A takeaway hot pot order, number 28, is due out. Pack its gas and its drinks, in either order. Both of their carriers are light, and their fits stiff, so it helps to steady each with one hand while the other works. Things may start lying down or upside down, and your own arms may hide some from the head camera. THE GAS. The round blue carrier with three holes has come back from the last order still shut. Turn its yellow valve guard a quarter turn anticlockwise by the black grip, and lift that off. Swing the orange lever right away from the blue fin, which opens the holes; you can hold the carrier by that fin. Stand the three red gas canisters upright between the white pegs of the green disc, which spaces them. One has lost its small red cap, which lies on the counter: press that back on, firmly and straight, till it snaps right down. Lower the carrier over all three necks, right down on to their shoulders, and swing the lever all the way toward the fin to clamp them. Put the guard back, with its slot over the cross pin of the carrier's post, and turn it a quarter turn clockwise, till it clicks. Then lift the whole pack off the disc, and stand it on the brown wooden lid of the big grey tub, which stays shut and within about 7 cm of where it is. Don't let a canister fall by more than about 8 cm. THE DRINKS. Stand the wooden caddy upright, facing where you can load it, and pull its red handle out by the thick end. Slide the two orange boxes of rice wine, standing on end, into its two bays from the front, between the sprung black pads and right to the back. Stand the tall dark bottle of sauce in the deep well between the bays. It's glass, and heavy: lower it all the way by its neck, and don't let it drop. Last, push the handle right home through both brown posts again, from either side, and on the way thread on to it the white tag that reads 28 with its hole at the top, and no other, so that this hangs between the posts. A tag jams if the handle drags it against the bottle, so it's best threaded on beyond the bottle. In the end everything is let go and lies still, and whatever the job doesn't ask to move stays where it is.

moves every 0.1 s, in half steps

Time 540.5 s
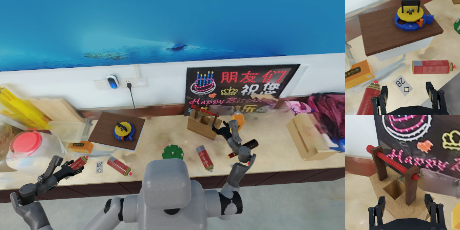C557 R574746393467528590594501534073e569771272 L365749331537560571589500454072e390714221

L508510501502502502500
L514520501505506507500
L534540503511514513500
L550554507516520518500
L577562510522530524500
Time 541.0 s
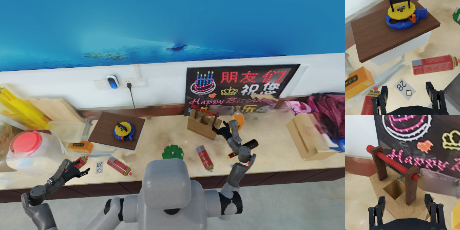C557 R574746393467528590594501534073e569771272 L372758332538558572582516444072e393717218

L593564511529538531500
L603556514531540533500
L603550516529540535500
L601540516526540539500
L599536516524540541500
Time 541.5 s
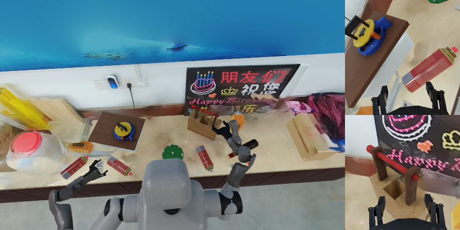C557 R574746393467528590594501534073e569771272 L393771336544554572549552430072e399723215

L591532517520540542500
L585532516516540544500e501526510
L571532515508540547500
L561532516501538548500
L539534514487538547500
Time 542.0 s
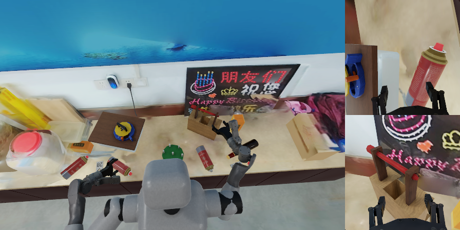C557 R574746393467528590594501534073e569771272 L411781339541568561495569428072e397727219

L523536510478536544500
L499538508470532541500
L490540503464530537500
L478534502465522529500
L476528502468516521500
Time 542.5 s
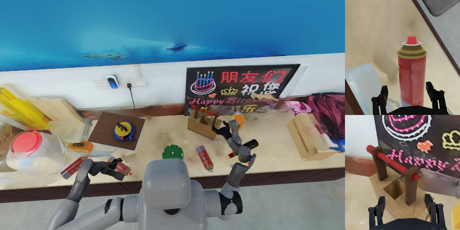C557 R574746393467528590594501534073e569771272 L411791340526592529455538419072e378717242

L478520502479510514500
L484512500487508509500
L492506499492504503500
hold
hold
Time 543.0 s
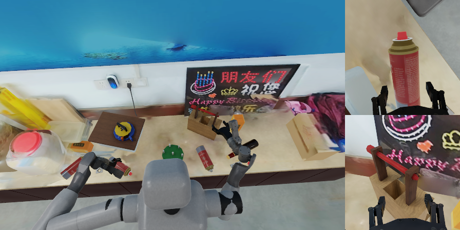C557 R574746393467528590594501534073e569771272 L408794340521596517449526418072e374711253

hold
hold
L504510500
L506520501
L508532501
L510540501
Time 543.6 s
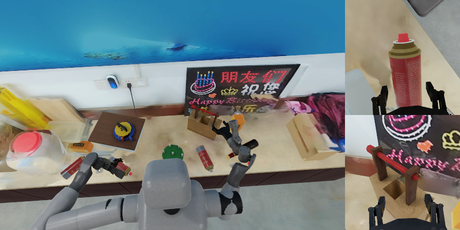C557 R574746393467528590594501534073e569771272 L409797341521596517449526418072e374710255

L510542501
L508542503
L504532500
L502524498
L500512500
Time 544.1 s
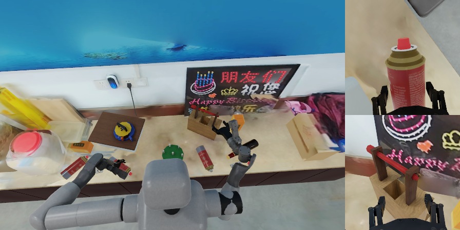C557 R574746393467528590594501534073e569771272 L411806342521596517448526418072e372705262

L498506498
hold
hold
hold
L500500500502498500460
L500500500502498500460
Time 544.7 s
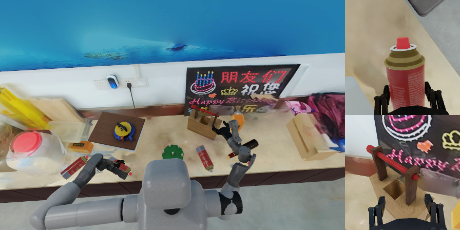C557 R574746393467528590594501534073e569771272 L411806342521596517449526418063e372705263

L502500498500500500460
L502500498500500500460
L502500498500500500460
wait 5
L502488500
L502476500
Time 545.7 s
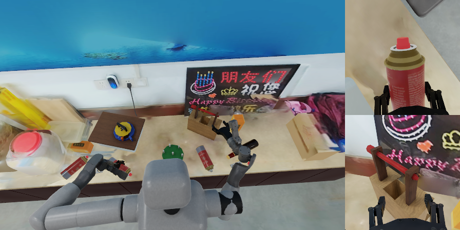C557 R574746393467528590594501534073e569771272 L411806341520597516449524418064e373706261

L513460509505498494490
L521454512509494489490
L549458513514488475490
L573462513520480464490
L589454513519476452490
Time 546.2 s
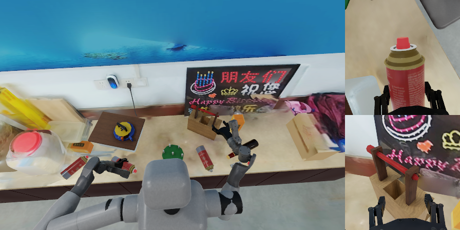C557 R574746393467528590594501534073e569771272 L420797342534590526461539416064e375712251

L599446512517474445490
L599440516514474443490
L599438516510474443490
L597436519506474442490
L599436520500474440490
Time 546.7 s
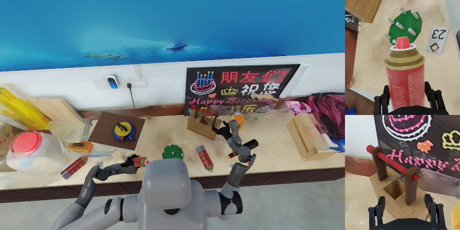C557 R574746393467528590594501534073e569771272 L448781346567557548514554417064e380720241

L596438525498474441490
L596442529495476443490
L593450535495478449490e489520547
L589460537494480453490e497538550
L590470541494482455490
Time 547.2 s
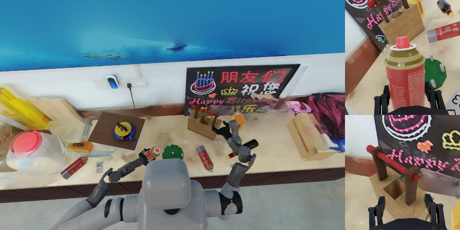C557 R574746393467528590594501534073e569771272 L471770354574527562553533422064e382730247

L593472551494482453490
L598482566498482454490
L601492574500482456490
L592504569502486462490
L578510564503490468490
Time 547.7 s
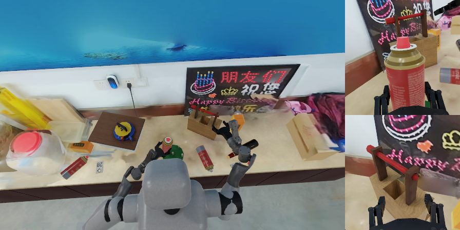C557 R574746393467528590594501534073e569771272 L494770369570502572572508431064e402759254

L559514552504492476490
L548514543504494482490e572544525
L531510531503496490490
L520502522503498492490
L507496513
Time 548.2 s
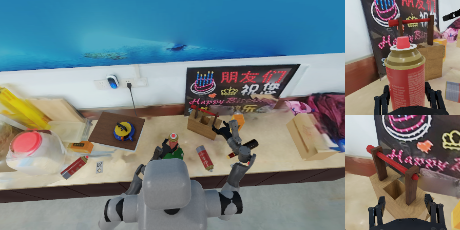C557 R574746393467528590594501534073e569771272 L503774377566493574575500433064e416769260

L502494504
L500494502
L500494502
L500494502
L500494504
L500494504
L500494502
L500494502
L500494502
L500494502
L500494502
L500496502
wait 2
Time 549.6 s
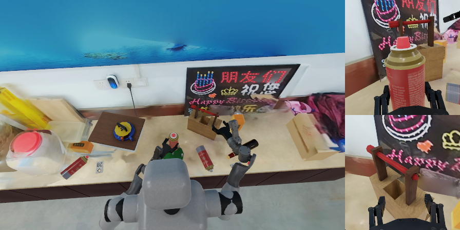C557 R574746393467528590594501534073e569771272 L504773378566492574575500433064e417769260

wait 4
L498504500
L498510500
L498516500498500502490
L500520500
L500522500
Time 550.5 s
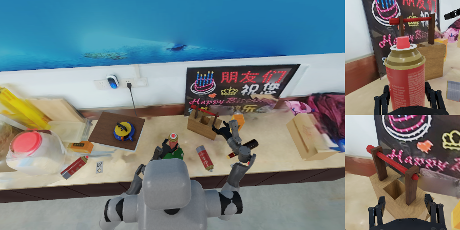C557 R574746393467528590594501534073e569771272 L503776378566492575575500434064e417769260

L502524498
L502532498
L500540500
L500540500
L500536500
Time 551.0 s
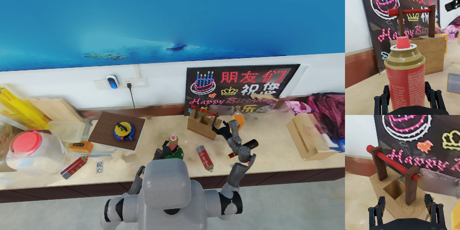C557 R574746393467528590594501534073e569771272 L503784378566492575575500434064e419770261

L502526498
L500518500
L500508500
L500504500
L500504498
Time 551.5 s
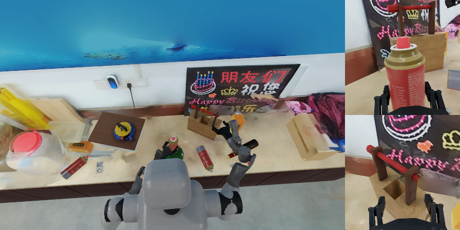C557 R574746393467528590594501534073e569771272 L503786378566492574575500434064e419770261

L500504498
L500504498
L500504498
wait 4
L500502500500500502514
L500502500500500502509
L500502500500500500508
hold
